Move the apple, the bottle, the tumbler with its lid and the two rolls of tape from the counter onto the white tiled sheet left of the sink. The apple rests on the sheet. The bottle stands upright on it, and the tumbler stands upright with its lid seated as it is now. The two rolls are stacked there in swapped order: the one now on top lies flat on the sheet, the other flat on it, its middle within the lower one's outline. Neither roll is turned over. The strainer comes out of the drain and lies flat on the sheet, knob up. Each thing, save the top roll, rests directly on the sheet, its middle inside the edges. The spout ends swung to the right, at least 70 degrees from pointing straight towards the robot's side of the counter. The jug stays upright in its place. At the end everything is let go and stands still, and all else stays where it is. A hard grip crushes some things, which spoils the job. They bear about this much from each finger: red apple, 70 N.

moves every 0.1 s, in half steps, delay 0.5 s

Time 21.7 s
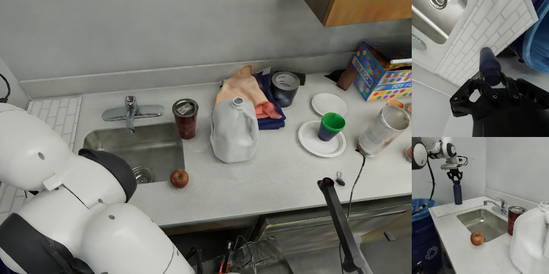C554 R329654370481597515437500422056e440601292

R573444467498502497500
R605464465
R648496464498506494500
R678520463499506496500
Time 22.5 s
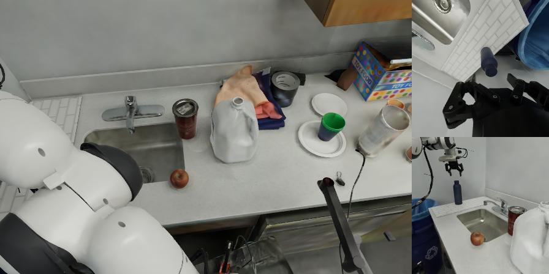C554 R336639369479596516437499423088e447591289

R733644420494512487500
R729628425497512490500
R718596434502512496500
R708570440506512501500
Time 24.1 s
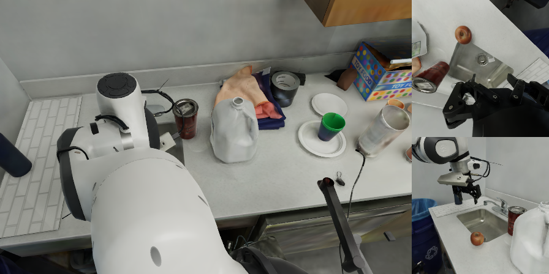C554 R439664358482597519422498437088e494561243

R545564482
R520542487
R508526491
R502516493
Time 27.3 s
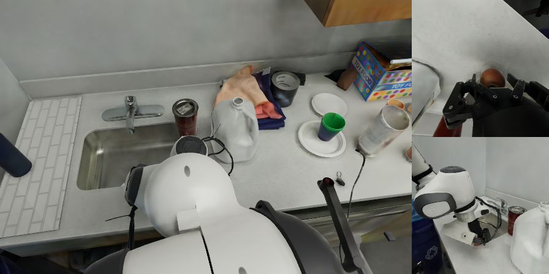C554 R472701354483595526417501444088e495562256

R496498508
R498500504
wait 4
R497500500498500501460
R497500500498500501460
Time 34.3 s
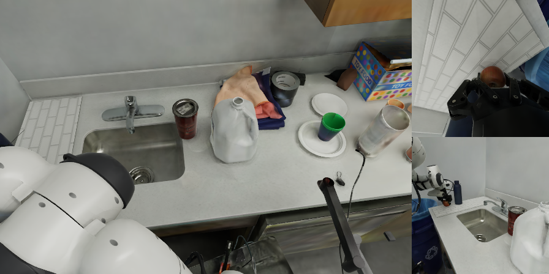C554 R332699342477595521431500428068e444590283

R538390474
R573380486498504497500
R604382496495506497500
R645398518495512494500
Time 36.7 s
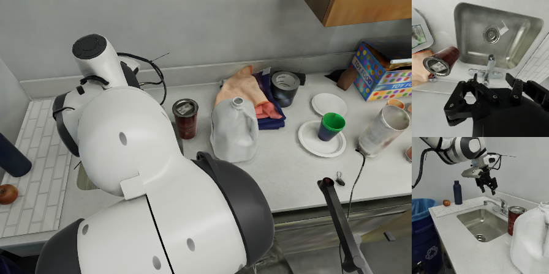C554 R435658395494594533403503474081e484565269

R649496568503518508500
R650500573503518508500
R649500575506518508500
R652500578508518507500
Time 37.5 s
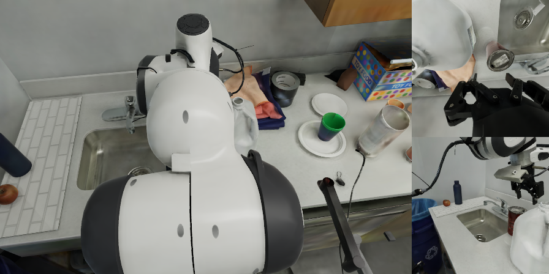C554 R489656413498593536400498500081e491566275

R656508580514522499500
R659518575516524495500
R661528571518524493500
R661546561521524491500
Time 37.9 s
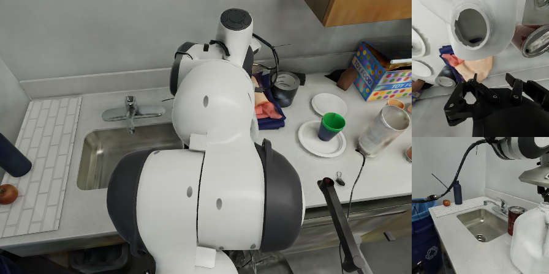C554 R513655421502592539401497512081e493569282

R660558554523524490500
R654566546520520489500
R648568541517518492500
R625560541512510496500
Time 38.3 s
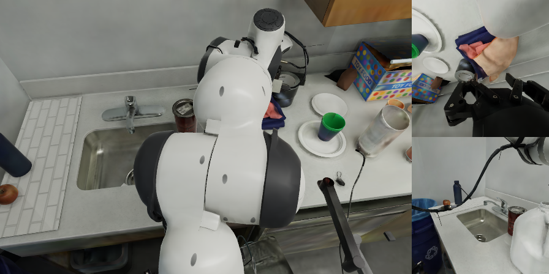C554 R539656431510589545404498527081e497575292

R605550545507504499500
R561530541507498502500
R526512536505496503500
R501502527504494505500
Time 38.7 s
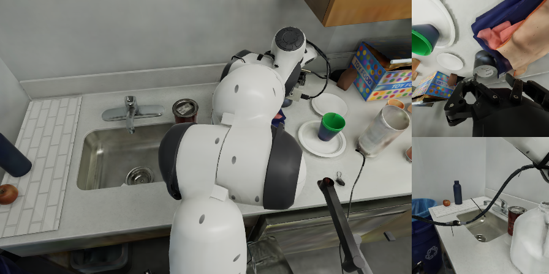C554 R569665437524582551409501542081e503585303

R488496520504494505500
R486496514502494506500
R486498508502496506500
R489500506502496506500
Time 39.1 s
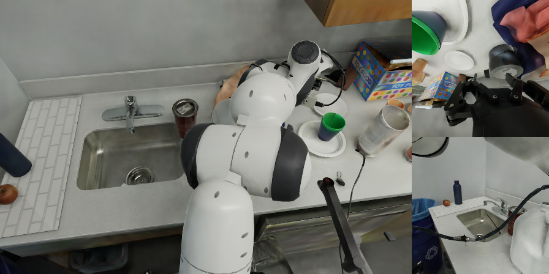C554 R585673440530580552412502547081e509594310

R488502504502496506500
R488502504501496504500
R488502504501496504500
R488502504501496504500
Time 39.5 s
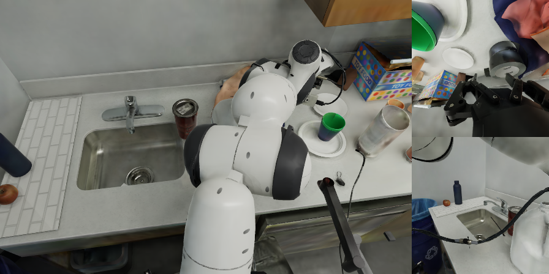C554 R586673443530580553412502547081e510596311

R488502504501496504500
R488502504501496504500
R490502503501496504500
R492500503
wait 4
R502518516500498503471
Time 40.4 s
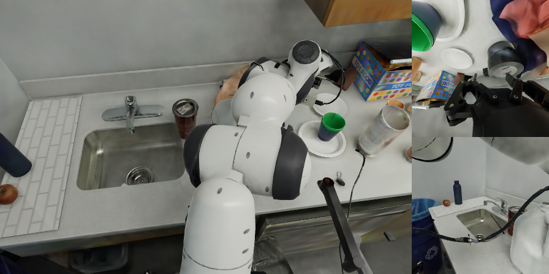C554 R585673443528579554411501546081e510596311

R505536535498498501471
R509552544498498501474
R514560550498500501484
R516554543498500501494
R517542538
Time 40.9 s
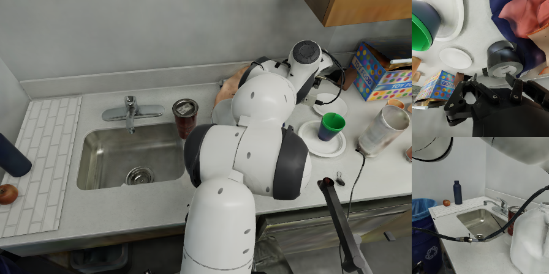C554 R585673444528579554411500545080e511597312

R511524527
R505510519
R500500513
R498498507
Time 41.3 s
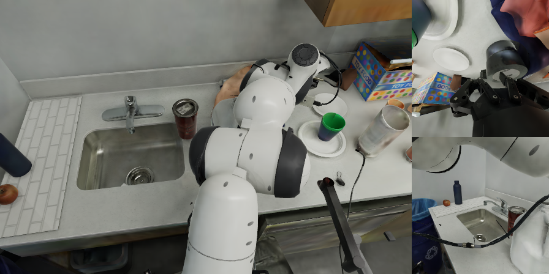C554 R585678447527580554410500544052e512601315

R497498502
hold
hold
R496502501
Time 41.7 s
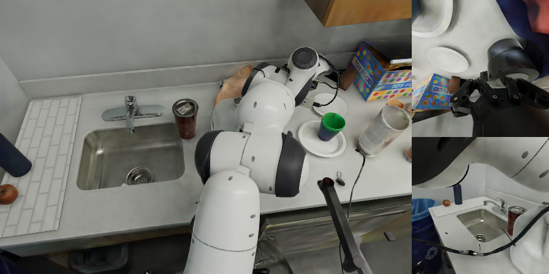C554 R587684451527580554410501544052e515609318

R496502501
hold
hold
hold
R498502501500504500460
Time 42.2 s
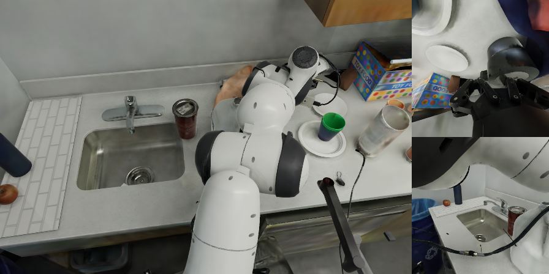C554 R588683452527580554410500544052e515609318

R500502500500502500460
R500500500500502500460
R500500500499500498461
R500500500499500498471
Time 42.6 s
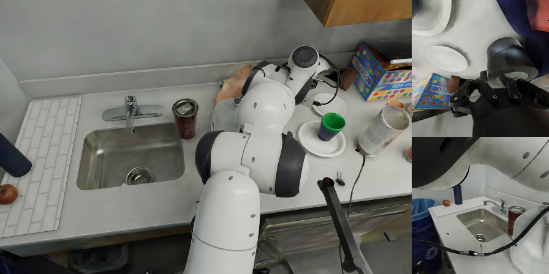C554 R587683452526580554410500544052e515609318

R500500500499500498475
R500500500499500498475
R508482497499500498475
R512462493
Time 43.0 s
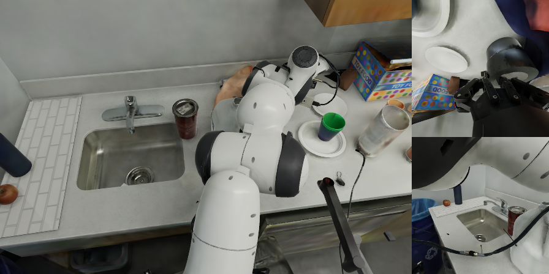C554 R587684452526580554410499544027e515609318

R532450479
R548438467
R557444440500496497490
R555454418500492497490
R529460398500488500490
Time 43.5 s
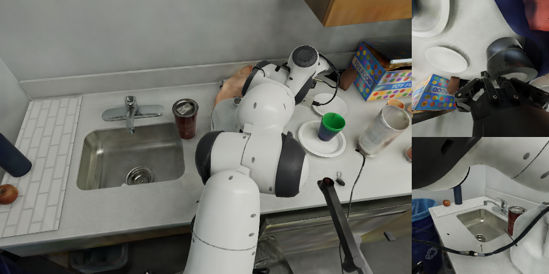C554 R587683452526580554410499544026e515609318

R500458388500486500490
R455444392502484499490
R416434398502482499490
R364420409502480499490
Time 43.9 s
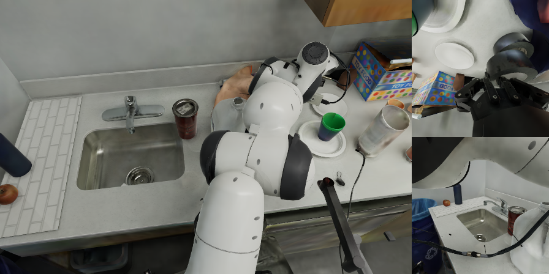C554 R595679449527580554411500545026e518607316

R329412416502478496490
R307402434502478496490
R298396446501478494490
R304396459501480494490
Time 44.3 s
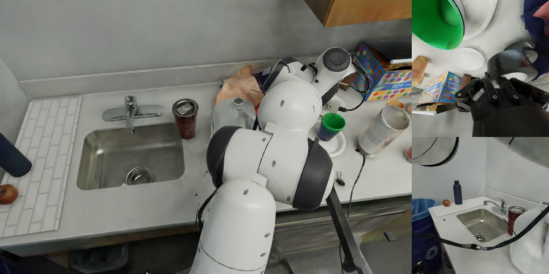C554 R600676438524581554409499542026e520599310

R315398466502484496490
R317414469500486497490
R318430471499486498490
R315452466499484498490
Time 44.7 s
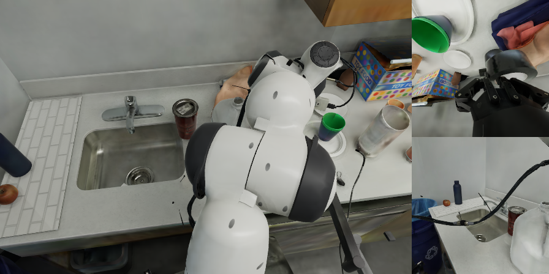C554 R577664432517581557405498531025e511582299

R311468461499484498490
R310482454499484498490
R311488451499484498490
R309490450502484499490
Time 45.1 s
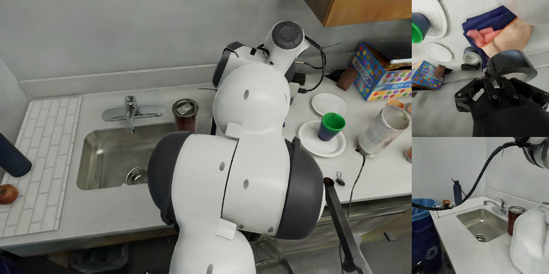C554 R547649433512580559402499520025e501573289

R309490450502484499490
R309490450504484499490
R311490451504482499490
R312492453506482501490
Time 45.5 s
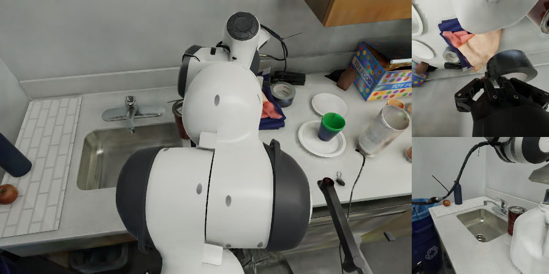C554 R516645432506580559401500511025e495569282

R313492455506484501490
R313496455506486501490
R313498455506486501490
R314506456504486499490
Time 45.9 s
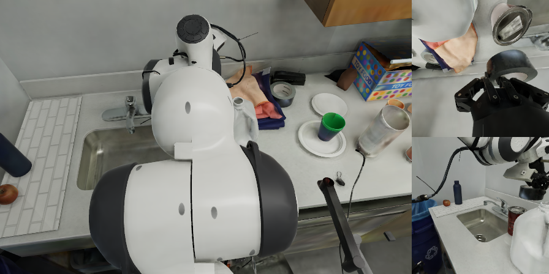C554 R486646428501581558400500502025e490568278

R316514462504486499490
R320530470504488499490
R319544478503490500490
R321560481502490499490
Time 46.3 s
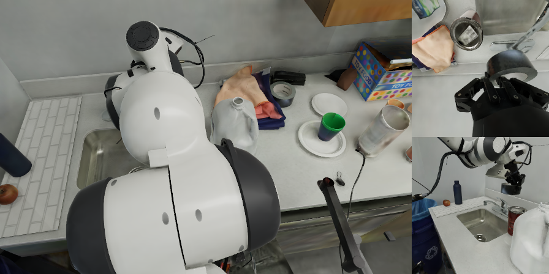C554 R459646424496581558400500494025e486567277

R322568485503492498490
R324576487504492499490
R324578487504494499490
R329582488504494499490
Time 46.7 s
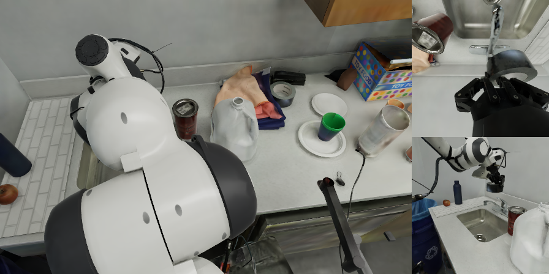C554 R426650416491581558401499485025e479569278

R336582490506496498490
R355582495506496498490
R372580497506498498490
R404578505506498498490
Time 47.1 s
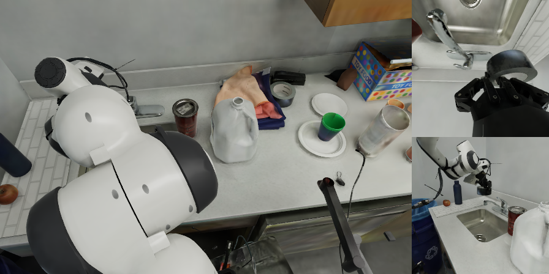C554 R398662411488581557402499480025e469575284

R428574509509500498490
R457564514509500498490
R477552516509498498490
R486532514508498501490
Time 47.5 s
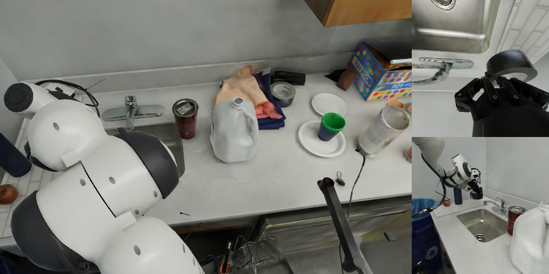C554 R374677406486582556403498477025e457584290

R490518513510496503490
R489502509510496503490
R491494505507496502490
R490494500506496501490
